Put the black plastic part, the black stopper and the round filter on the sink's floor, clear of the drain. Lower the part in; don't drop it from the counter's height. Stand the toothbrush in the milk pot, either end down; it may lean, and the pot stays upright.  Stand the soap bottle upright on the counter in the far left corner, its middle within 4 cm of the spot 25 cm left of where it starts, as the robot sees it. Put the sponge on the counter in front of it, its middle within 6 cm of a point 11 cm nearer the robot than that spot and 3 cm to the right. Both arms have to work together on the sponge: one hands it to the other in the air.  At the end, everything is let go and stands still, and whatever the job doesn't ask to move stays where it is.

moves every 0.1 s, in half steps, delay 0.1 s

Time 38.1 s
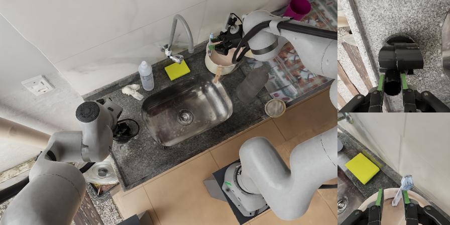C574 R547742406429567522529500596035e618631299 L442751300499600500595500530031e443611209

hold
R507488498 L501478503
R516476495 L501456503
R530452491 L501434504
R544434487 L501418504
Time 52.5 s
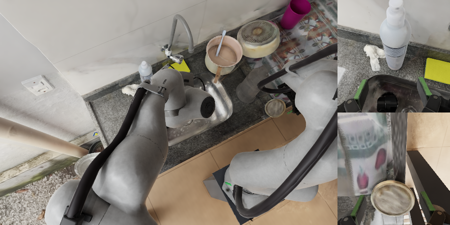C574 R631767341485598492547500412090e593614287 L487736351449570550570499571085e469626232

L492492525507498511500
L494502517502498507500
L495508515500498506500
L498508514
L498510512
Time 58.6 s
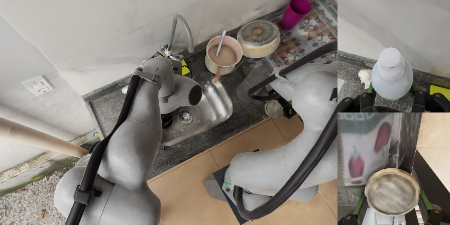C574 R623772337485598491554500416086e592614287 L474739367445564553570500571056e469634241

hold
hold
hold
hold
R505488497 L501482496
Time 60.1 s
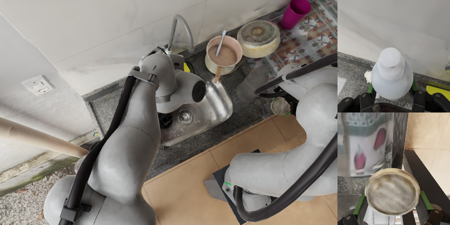C574 R626763336486599489555499417086e591611278 L475727365444565552569501572056e467628235

R492488493 L501492498
R494488494 L500492500
R495490496 L499492502
R496492499 L499496504
R496496499
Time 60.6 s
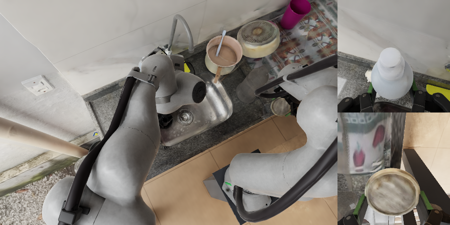C574 R626761336485598490555500416086e591611276 L475726364445565553569501572056e467628235

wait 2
R501504503
R501504503
R503504503
R503504503
R504504501
R503504503
R503504503
R504478501502492501490
R506454500502484501490
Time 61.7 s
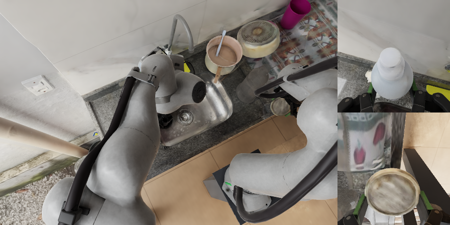C574 R625761335485598490555500416086e590610274 L475726364445564553569501572056e467627235

R506424500504476501490
R504400499506470502490
R503390499508466502490
R504384495508464502490
R502386492508462502490
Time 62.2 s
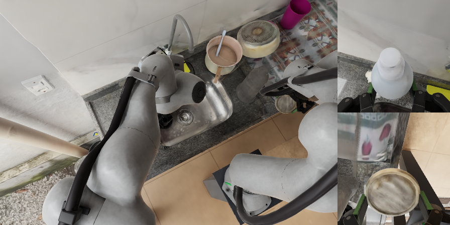C574 R626749336487598488566499425086e589609265 L475726364444564553569501572056e467628235

R505386491508462502490
R505414491506470502490
R505414491506470502490
R505412491506468502490
R507400492506464502490
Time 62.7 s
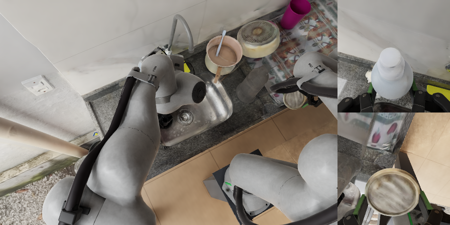C574 R627732335489599489579502438086e586608251 L475726364444564553569501572056e467628235

R506418496506470502490
R501414496506468502490
R499410497504462501490
R496408501504460501490
R478408510506454502490
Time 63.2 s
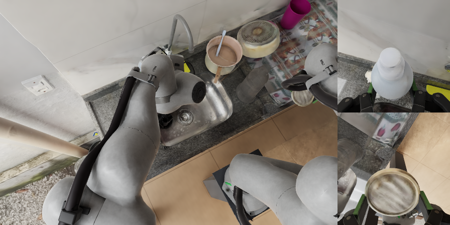C574 R628718334490599489588503453086e584609241 L475726365445564553569501572056e467628235

R463412517506448502490
R439432526506444500490
R424448534506442500490
R436468528504454499490
R433476526504454499490
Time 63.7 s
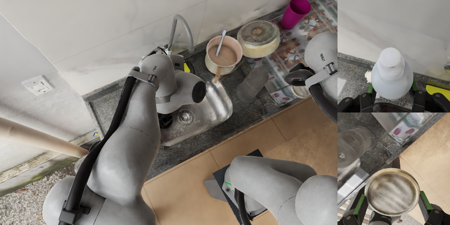C574 R620706338493599490598505480086e584611236 L475726365445564553570501572056e467628235

R429478530504452501490
R441480525504460501490
R432478528504458501490
R424476532505454504490
R434476527505460504490
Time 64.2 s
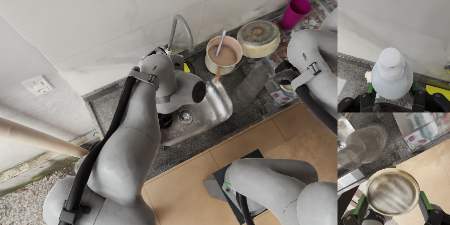C574 R608703344497599490600504506086e585611235 L475726365445564553570501572056e467628235

R423480523505458504490
R414484520504456506490
R421488516504462506490
R413496508504462506490
R410502498504462506490
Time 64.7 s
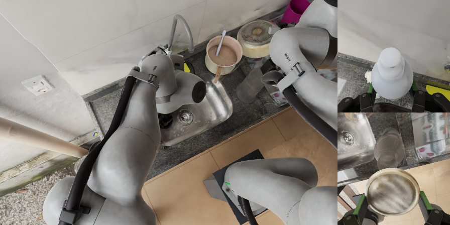C574 R596702347499600491596503527086e586611236 L475726365445564553570501572056e467628235

R406508492506462506490
R399516486506462506490 L489500494
R396520483508462507490 L480500489
R395524481508462507490 L471500484500498500490
R418518486508470507490 L475500481
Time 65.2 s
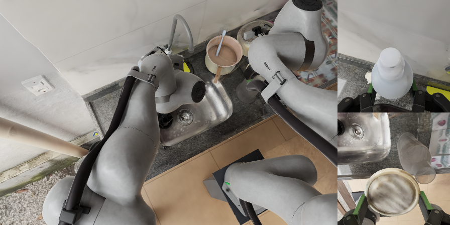C574 R578705345501600491588503548086e588611235 L473726365444564553569501572056e467628235

R420522487508470507490 L467502472498496499490
R418526488508468507490 L461500466
R410532486508464507490 L454498460499496497490
R411550488508460507490 L444494452499496497490
R418564492508458507490 L437492448499494497490
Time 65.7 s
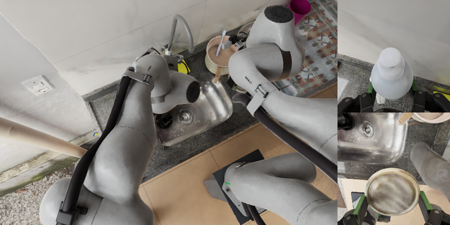C574 R566709343502600493579503561086e589611234 L468727364442563551567501574056e466627235

R432568497508462507490 L438492446
R447580502506462506490 L438492444499494497490
R455588509504464506490 L439494442499496496490
R460596512504462506490 L439494442499494496490
R471576512503472505490 L455494450
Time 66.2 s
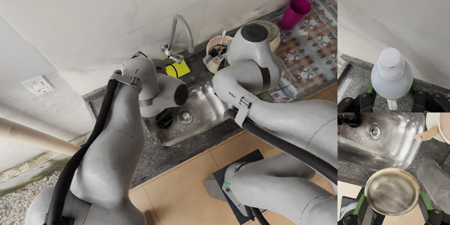C574 R556722342502600497564501577086e589610238 L456727359440563549564501577056e462624232

R473576512503472505490 L455494450
R472580514504470506490 L453494449499496497490
R470590515504466506490 L446494447
R475574511503472505490 L457494452
R479580512501476504490 L455494452499496496490
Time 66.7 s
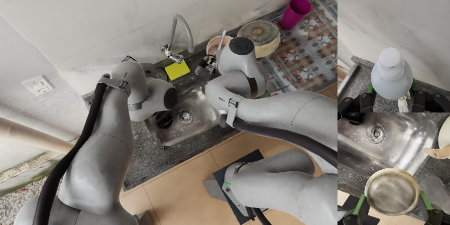C574 R552736343502600498550501586086e585608249 L447727355438563547562501579056e459621229

R483584513503478503490 L453492451
R483594513503478503490 L448492447501494496490
R486576510503484503490 L459494453
R491580510501488503490 L457494452
R492584510501490503490 L455494452499496497490
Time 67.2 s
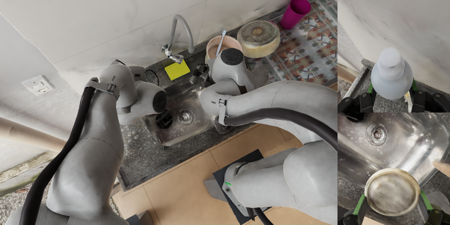C574 R549752344502600499541500591086e579608263 L437727350437563545559501581056e456619226

R495594509501492503490 L448494447
R496578507501494503490 L459494453
R496584507 L459496453499496496490
R495588509 L459498453499496496490
R497596510 L455500452499496496490
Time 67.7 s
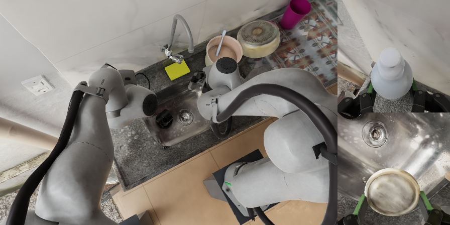C574 R549765344502600499539500592086e573610276 L429727346436563543557501582056e453617224

R497580510 L464498457
R496584511500496500490 L469506460501496496490
R491588514 L472512464
R491598516 L472518464
R491582514 L479516468
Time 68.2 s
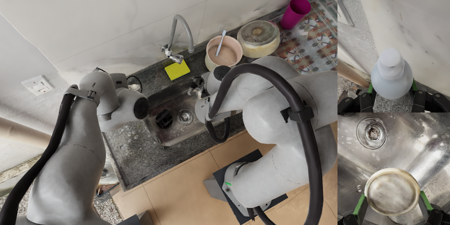C574 R549779343503600499539500592086e565616291 L422728342435563542554501584056e451616222

R494588513 L482520471499498497490
R498592514 L483524474
R499598515499498502490 L485530476
R501608515 L487542481
R501610515500498500490 L490546484
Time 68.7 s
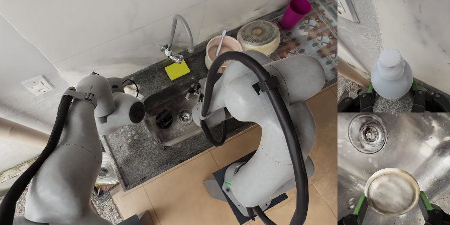C574 R549794343504600498538500592086e558627305 L418732340434563541554501584056e450617223

R499598515 L494544487
R498588514500498500490 L497532489
R498574514 L499518491
R498560514500498500490 L500506494
R496550511 L499500496
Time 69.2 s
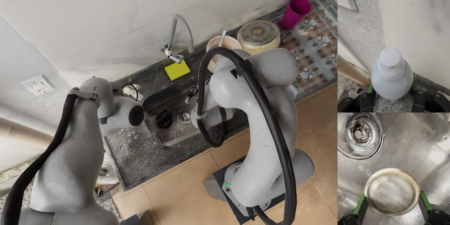C574 R550810344506600497538501592086e553640317 L417739338434563541554501584056e451618226

R496538511 L499498496
R497532510 L499498496
R498528508 L499498496
R498526508502498501490 L499498496
R498526506 L502498494
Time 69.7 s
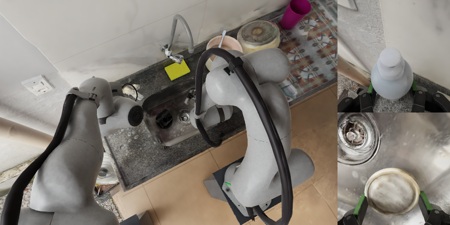C574 R550815345507600496538501593086e551646321 L417739339435564541554501584056e451618226

R498528508 L502496494
R498524506 L502496494
R498518506 L502498494
R498512506 L502498494
R498508506 L502500494
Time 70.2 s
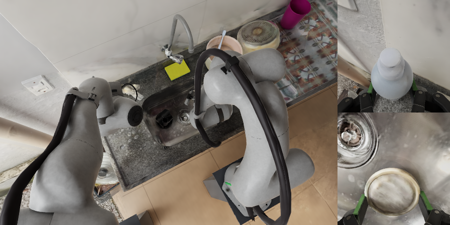C574 R550818345507600496538502593086e551649322 L417738338435564541554500584056e451618226

R498504506 L501500496
R499504504
R497504501
R496502499
R496502499
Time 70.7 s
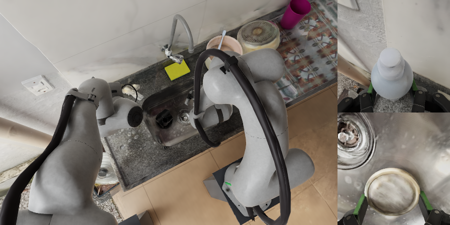C574 R550819346507600497537500593086e550650322 L417738338435564541554500584056e450618226

hold
hold
hold
hold
R503498499500502500514 L500500500500498500535
R502498501 L500500500500498500535
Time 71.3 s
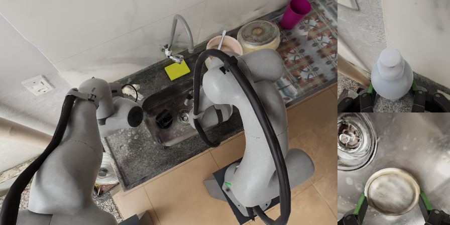C574 R550819346506600497537500593086e550650323 L417738338435564541554500584056e450618225

R501498498 L500500500500498500535
L500500500500498500527
L498506499498498499518
L499508497497498501509
L499510497
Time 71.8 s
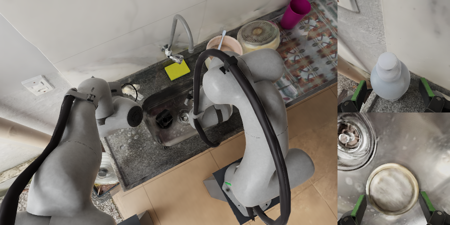C574 R550819346506600497537500593090e550650323 L417737338435564542554499584090e450618225

L501510498
L501510498
L501510498
L500506500
hold
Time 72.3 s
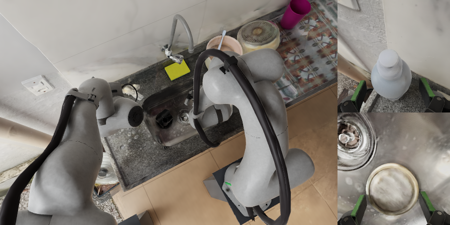C574 R550819346506600497537500593090e550650323 L417738337435564540553500585090e450618225

hold
R501482498 L515494494
R499466497 L530490486
R497436497503500503500 L548486474499502497500
R493410496502500507500 L563482462497504497500
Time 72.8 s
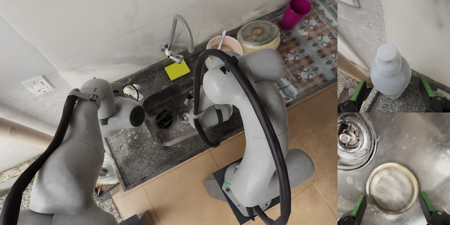C574 R550818346506600497537500593090e551648322 L419739337435564540553501585090e451618225

R494408494502500507500 L556480457496504494500
R496398492502500507500 L551478452492504491500
R499392489500498506500 L545480452487506487500
R499388485498496506500 L546480450484506484500
R501410485497494503500 L534482461487506487500
